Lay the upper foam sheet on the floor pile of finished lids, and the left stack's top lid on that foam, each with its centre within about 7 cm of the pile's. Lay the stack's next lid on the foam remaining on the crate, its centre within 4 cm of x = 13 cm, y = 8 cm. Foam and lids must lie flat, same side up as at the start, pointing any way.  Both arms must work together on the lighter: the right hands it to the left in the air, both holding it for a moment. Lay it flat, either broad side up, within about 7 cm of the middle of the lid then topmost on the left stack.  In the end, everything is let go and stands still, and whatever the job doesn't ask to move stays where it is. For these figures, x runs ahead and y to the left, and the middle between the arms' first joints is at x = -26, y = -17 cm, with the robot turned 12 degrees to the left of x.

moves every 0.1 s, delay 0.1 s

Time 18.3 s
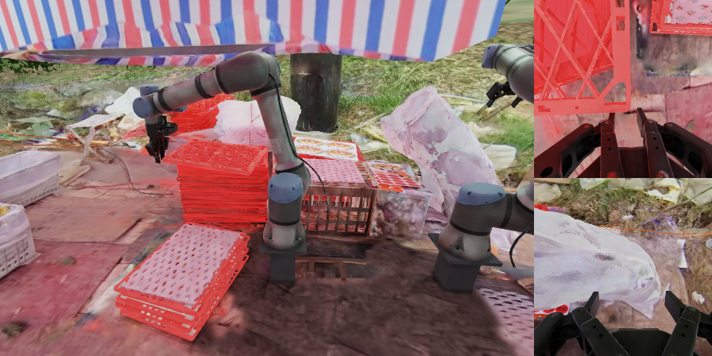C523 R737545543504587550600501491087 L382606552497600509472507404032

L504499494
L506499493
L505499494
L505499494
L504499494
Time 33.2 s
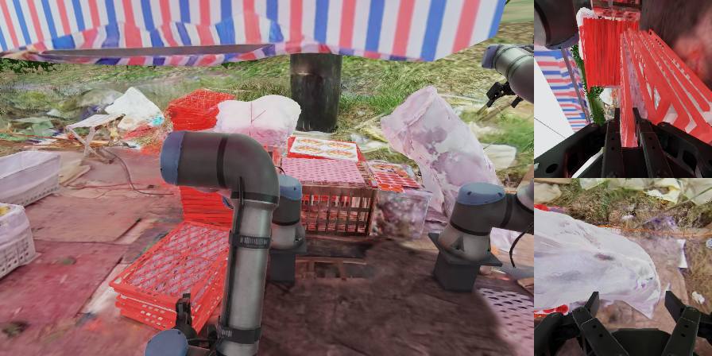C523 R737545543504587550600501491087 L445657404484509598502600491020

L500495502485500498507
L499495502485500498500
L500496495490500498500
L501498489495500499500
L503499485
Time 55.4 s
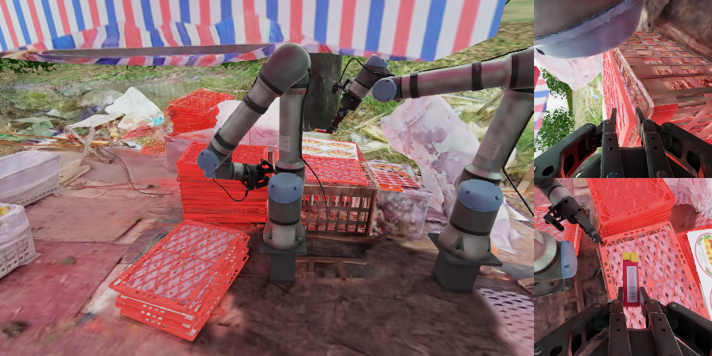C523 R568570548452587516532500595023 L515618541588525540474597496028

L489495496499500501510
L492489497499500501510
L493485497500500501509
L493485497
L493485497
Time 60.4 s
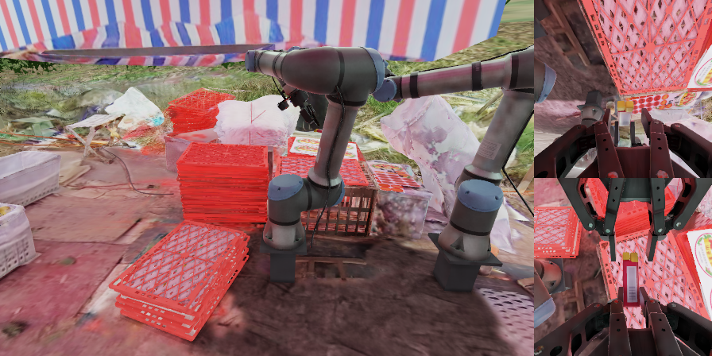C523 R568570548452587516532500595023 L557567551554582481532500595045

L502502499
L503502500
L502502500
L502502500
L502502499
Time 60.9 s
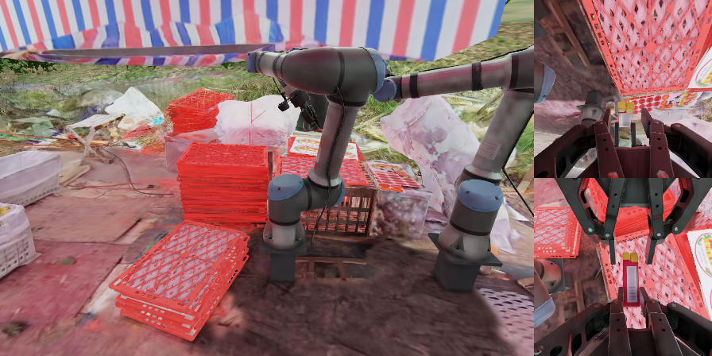C523 R568570548452587516532500595023 L558568551554582481532500595045

L502502499
L503502499
L502501500500500500460
L501500500500500500460
L500500500500500500460
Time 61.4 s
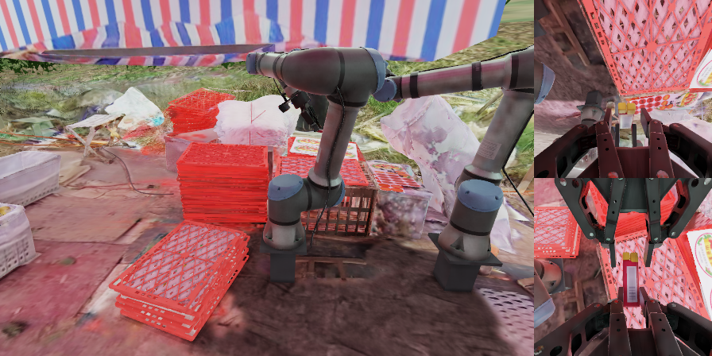C523 R568570548452587516532500595023 L559569551554582481532500595026

L500500500500500500475
L501500500500500500477
L501500500500500500477
L500500500500500500477
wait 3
R500500500500500500526
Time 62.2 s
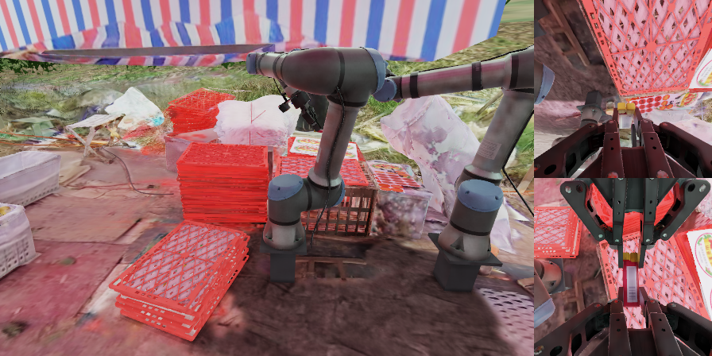C523 R568570548452587516532500595023 L559569551554582481532500595024

R500500500500500500526
R500500500500500500526
R500500500500500500518
R503495499500500500522
R506489498500500500517
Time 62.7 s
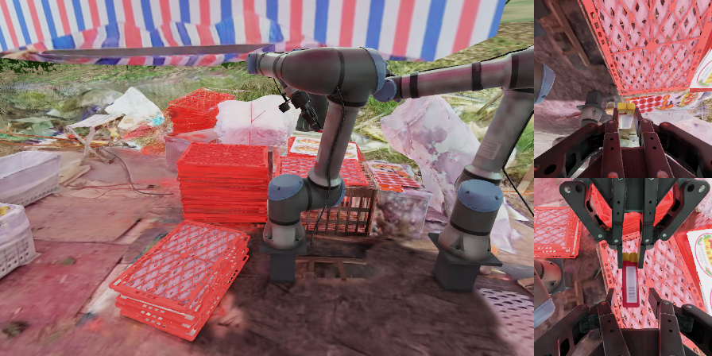C523 R568570548453587516532500595050 L559569551554582481532500595024

R509485497500500500516
R506488498
R506489498500500500514
R506487497500500500514
R507486497500500500512
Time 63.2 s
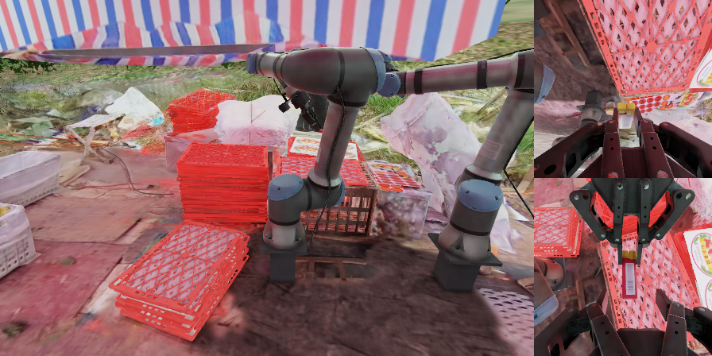C523 R572565547453587516532500595079 L559569551554582481532500595024

R504491498
R501496500
hold
hold
hold
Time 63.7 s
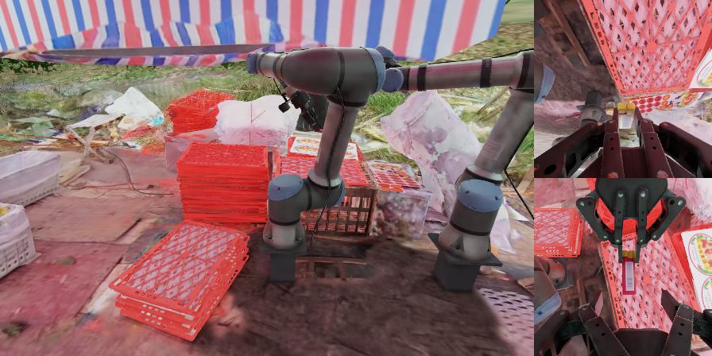C523 R573562547453587516532500595079 L559569551554582481532500595024

hold
L494500506
L475501522
L445503543501500501490
L413508560502500501490
L386515566
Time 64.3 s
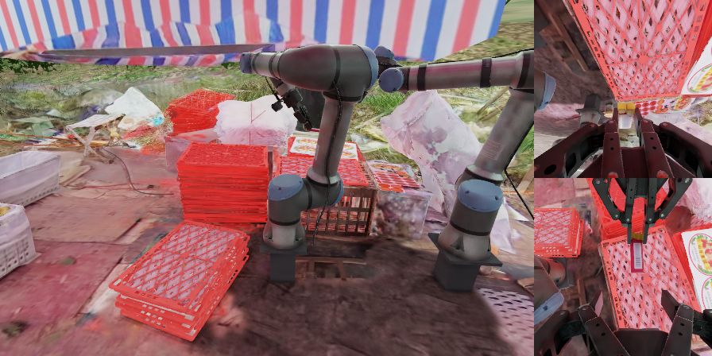C523 R573562547453587516532500595079 L542570563554583482532499595024

L363525563502500500490
L406519538
L399525528
L386531520501500499490
L397528516
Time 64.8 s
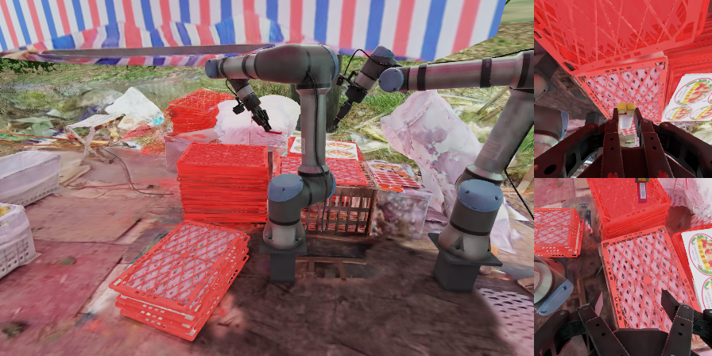C523 R573562547453587516532500595079 L490580584554583484532497595024

L407531504
L411532497501501499490
L394539494
L434526492501501498490
L471513495
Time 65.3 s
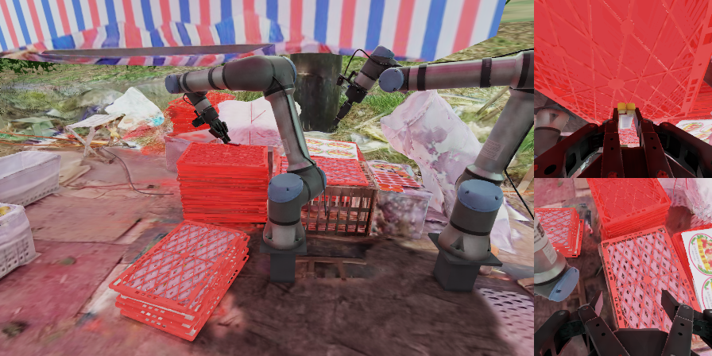C523 R573562547453587516532500595079 L449594583555582486533495594024

L493503498
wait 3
L500506500
L500512501
L500517501
L500516500
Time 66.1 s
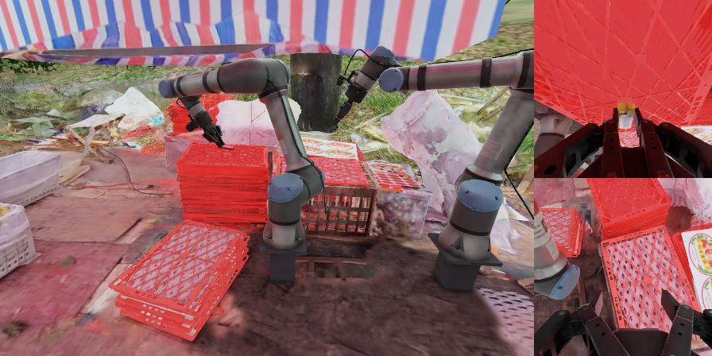C523 R573562547453587516532500595079 L448597583556582486533494594024

L501514500
L501511500
L501509500
L501505500499500500521
L501503500499500500521
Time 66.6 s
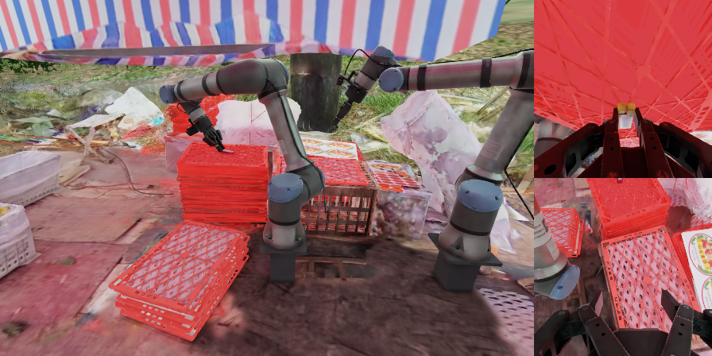C523 R572562547453587516532500595079 L448602583556582486533494594024

L500501500500500500521
L500501500500500500512
L499495501500500500510
L499488501500500500510
L498483501500500500509
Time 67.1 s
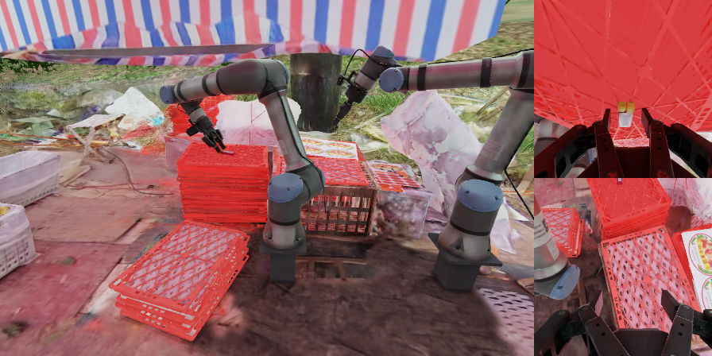C523 R573562547453587516532500595079 L447601583555582485533495594054

L499488500
L498487500500500500517
L498486500500500500517
L497482501500500501516
L498483500
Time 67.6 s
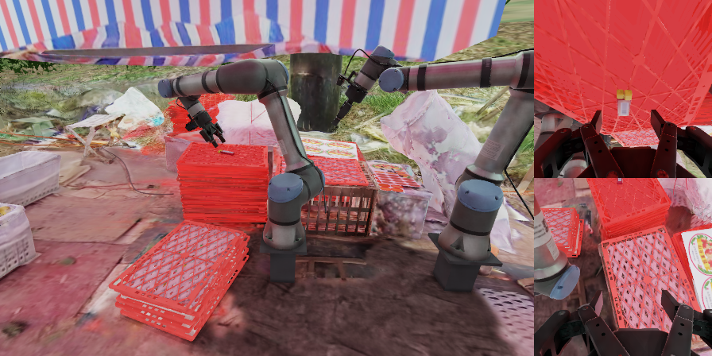C523 R573562547453587516532500595079 L447595583556582485533495594071

L498482500
L499486500
L498486501501500500509
L498486500500500500509
L498484500500500500508
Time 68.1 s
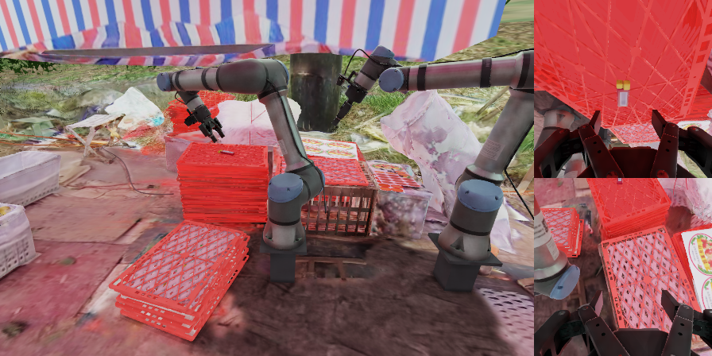C523 R573562547453587516532500595079 L446588583555582485533495594080

L499490500
L499497500
hold
hold
hold
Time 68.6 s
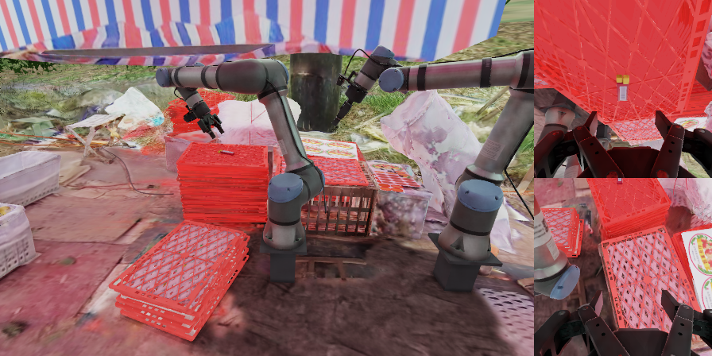C523 R573562547453587516532500595079 L446586583555582485533495594080

hold
hold
hold
hold
hold
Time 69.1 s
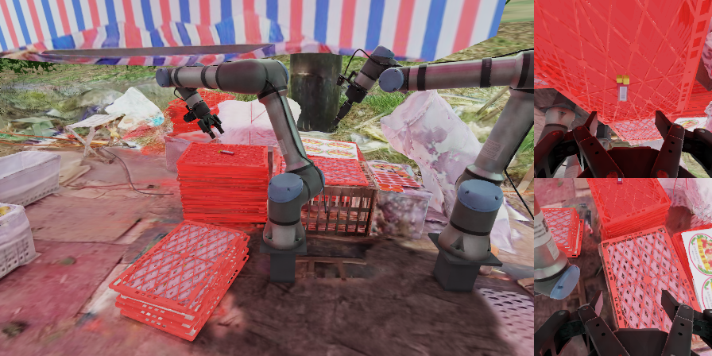C523 R573562547453587516532500595079 L446586583555582485533495594080

hold
hold
hold
hold
hold
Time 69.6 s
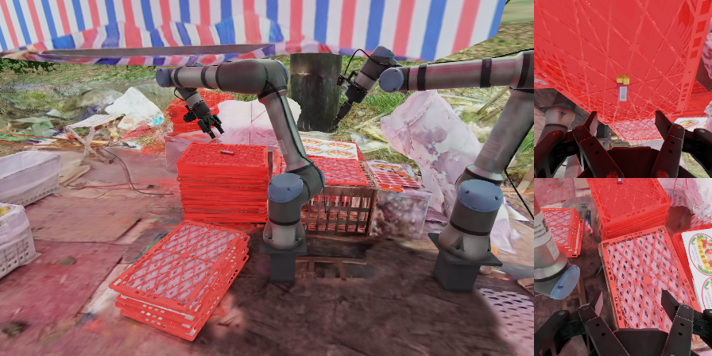C523 R573562547453587516532500595079 L446586583555582485533495594080

done
